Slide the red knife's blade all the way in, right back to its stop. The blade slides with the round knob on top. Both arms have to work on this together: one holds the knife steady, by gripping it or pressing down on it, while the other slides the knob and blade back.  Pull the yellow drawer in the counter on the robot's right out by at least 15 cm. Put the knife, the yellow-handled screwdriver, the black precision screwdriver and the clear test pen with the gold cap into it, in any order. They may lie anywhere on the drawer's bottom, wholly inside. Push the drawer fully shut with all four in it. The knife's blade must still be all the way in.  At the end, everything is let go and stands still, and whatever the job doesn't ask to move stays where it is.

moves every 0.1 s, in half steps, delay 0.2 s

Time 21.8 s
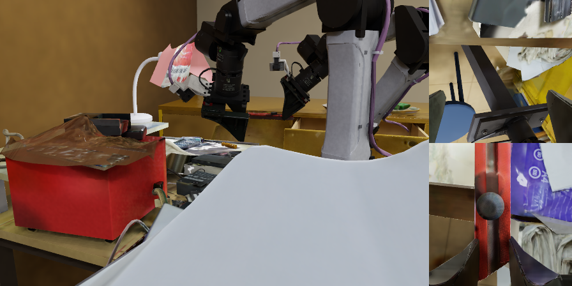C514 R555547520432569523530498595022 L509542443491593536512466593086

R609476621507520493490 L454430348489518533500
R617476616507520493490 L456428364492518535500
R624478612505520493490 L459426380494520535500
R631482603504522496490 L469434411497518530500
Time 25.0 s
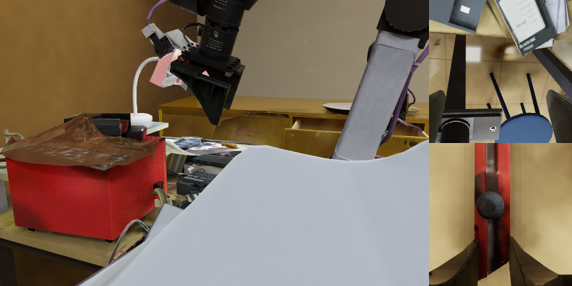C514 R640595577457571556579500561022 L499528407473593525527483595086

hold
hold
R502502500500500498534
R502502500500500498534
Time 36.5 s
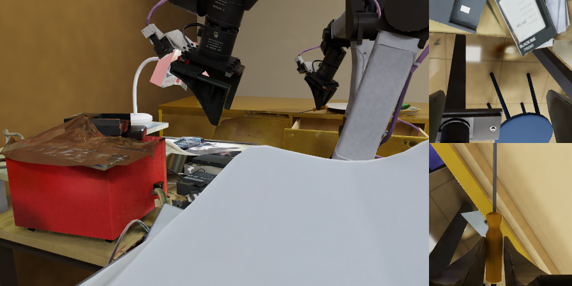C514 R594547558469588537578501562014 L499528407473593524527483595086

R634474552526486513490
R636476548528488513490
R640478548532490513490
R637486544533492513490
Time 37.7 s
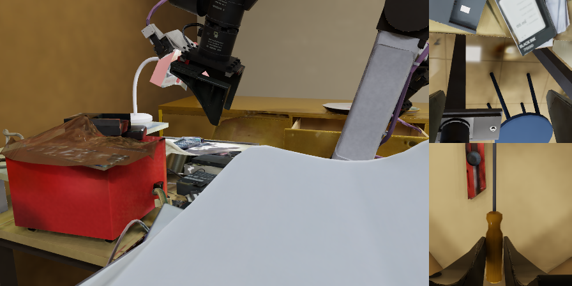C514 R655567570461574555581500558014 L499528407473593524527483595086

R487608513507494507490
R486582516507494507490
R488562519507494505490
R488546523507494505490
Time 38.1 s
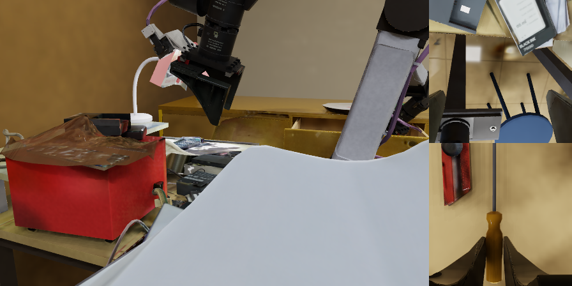C514 R656588571460574554581501559014 L499528407473593524527483595086

R488538523509494505490
R490522523508496503490
R490502523510496503490
R490492519508496503490
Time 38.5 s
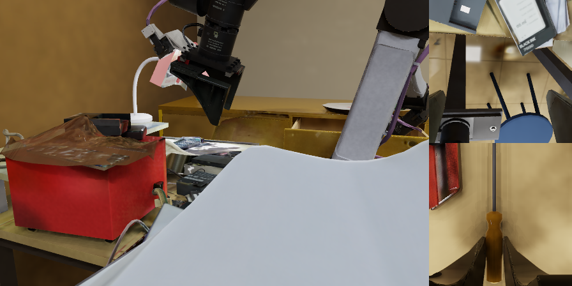C514 R656597572459574554581502559014 L499528407473593524527483595086

R488492517508496503490
R488492517508496503490
R488492517508496503490
R487494513506496503490
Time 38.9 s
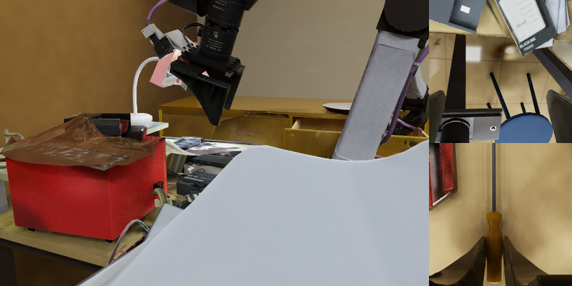C514 R656596572460574555581501559014 L499528407473593524527483595086

R489496511504496504490
R491498509
R497498506
R500500504
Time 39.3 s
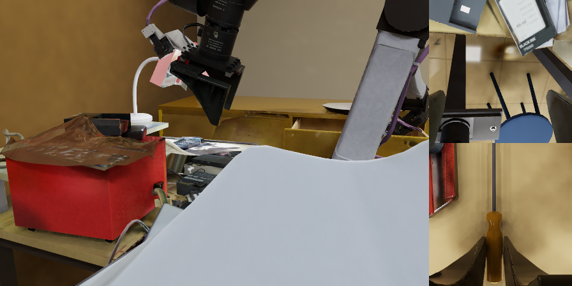C514 R655596574458571556580501560014 L499528407473593524527483595086

R502498502
R504498504
R504496504
R504496502
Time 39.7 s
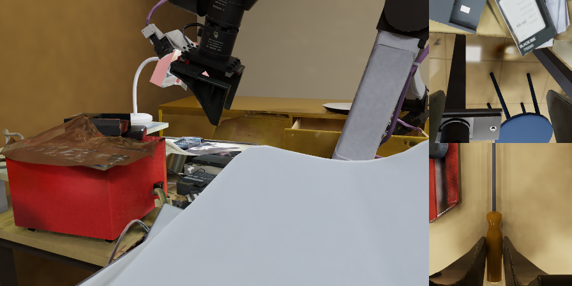C514 R654596574457571556580501560014 L499528407473593524527483595086

hold
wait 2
R502498500500500498524
R502500500500500498524
R502500500500500500520
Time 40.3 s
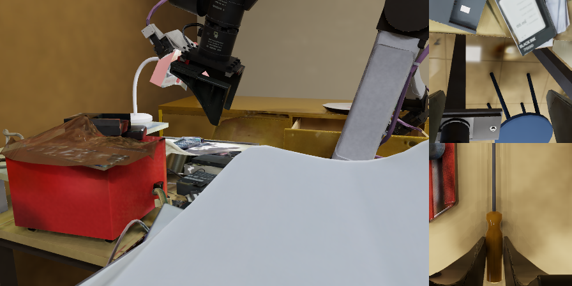C514 R655596574457571556580501560017 L499528407473593524527483595086

hold
hold
hold
hold
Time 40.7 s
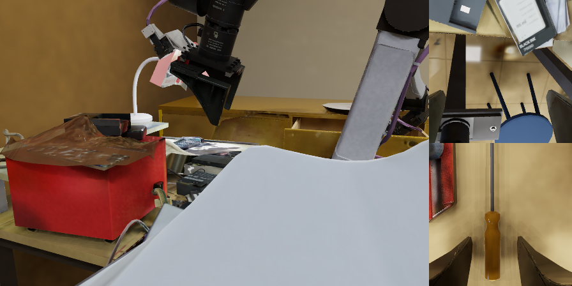C514 R655596574457571556580500560037 L499528407473593524527483595086

R502488502502500498500
R505474508506500495500
R507450507505500493500
R507428507505500493500
R507382509505500493500
R511340513507500491500
R508308515511500489500
R499300514511498489500
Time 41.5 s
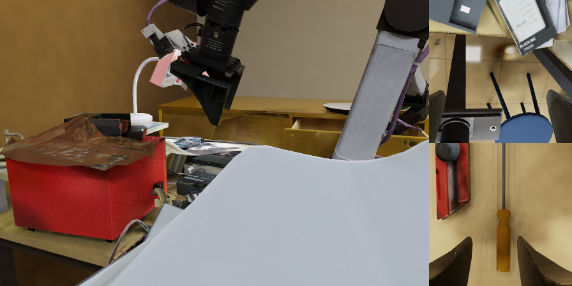C514 R654587573455571553580506560037 L499528407473593524527483595086

R469326507509492491495
R442356502509488491495
R401398494509480491500
R372426489511476491500
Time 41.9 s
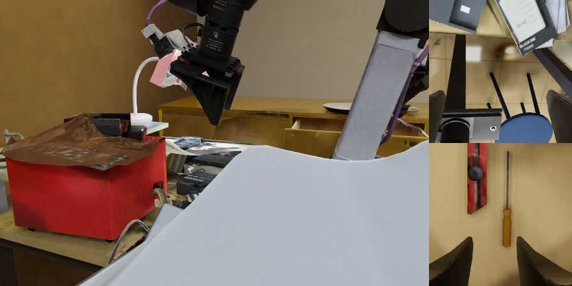C514 R650561573454571553578504563033 L499528407473593524527483595086

R347454476507472493500
R340472470508470495500
R339482463506472495500
R341486458506472497500
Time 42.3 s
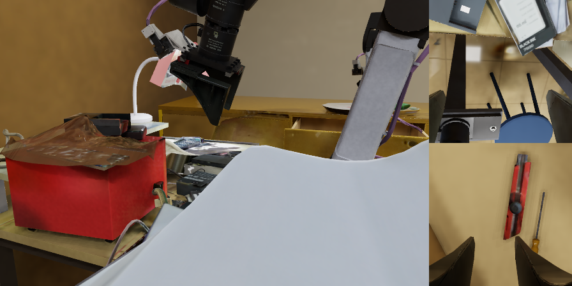C514 R626553572448571548566499575033 L499528407473593524527483595086

R342486452506474497500
R344488448504476500500
R347492440502478500500
R350494435500478500500
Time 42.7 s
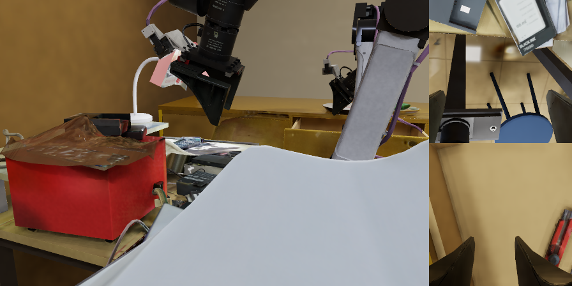C514 R598552567440570540550493586033 L499528407473593524527483595086

R356498427500480502500
R359500422500482502500
R364504414498482504500
R368506407496482504500
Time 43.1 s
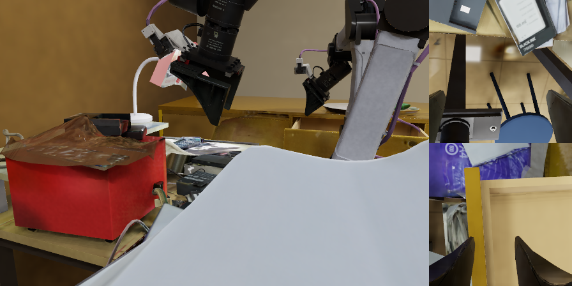C514 R571551557433568531533489594033 L499528407473593524527483595086

R377508400496484504500
R381508396494484505500
R386508389495484507500
R392508389493484507500
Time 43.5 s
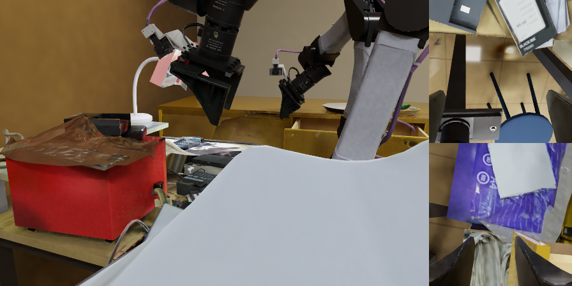C514 R547552543426565520515487598033 L499528407473593524527483595086

R397510384491484507500
R401510384491484507500
R405512379491484507500
R409510379491484507500
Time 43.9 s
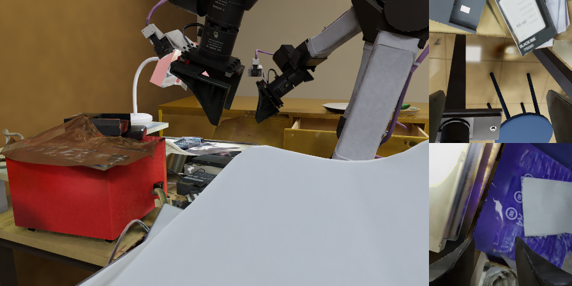C514 R525552524420560506497487599033 L499528407473593524527483595086

R413510378491486507500
R417512380491486507500
R428518393490488503500
R442526408488492499500
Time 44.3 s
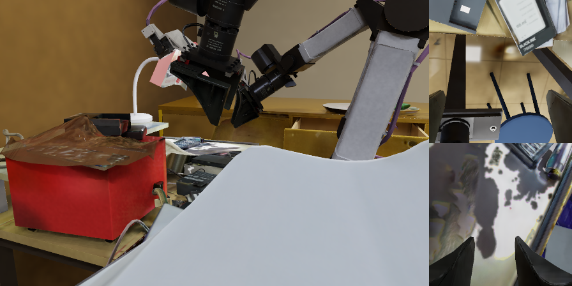C514 R505550503415552490480485597033 L499528407473593524527483595086

R461526436490498497500
R473518457492502499500
R488512483496506498500
R498508496498508498500
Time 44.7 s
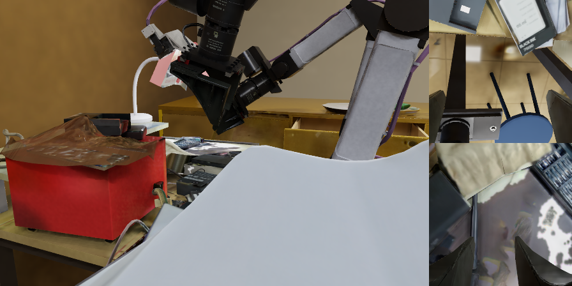C514 R496552488416551480470489595033 L499528407473593524527483595086

R503504506498508498500
R503504506498508500500
R503504506498508500500
R503504506498508500500
